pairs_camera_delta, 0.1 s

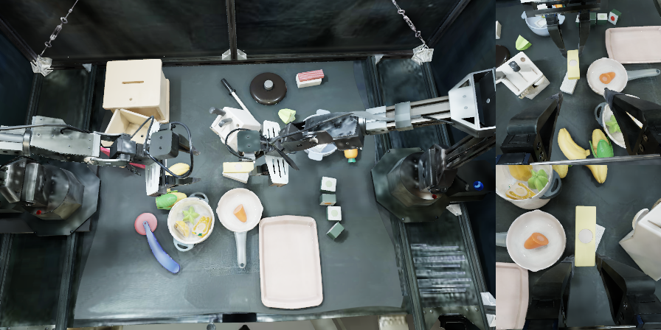R 9 5 835, -57 32 75, -10 -94 33, 25. L -118 3 757, 78 15 61, 5 95 -30, 55. Camera 891, 0 -33 -94

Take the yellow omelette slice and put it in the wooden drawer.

R: position x=-30 y=-27 z=-55 rotation rx=-1.0 ry=-9.7 rz=+4.6 grip=-13 | L: position x=+8 y=-33 z=-18 rotation rx=-2.4 ry=-8.9 rz=+1.9 grip=-2
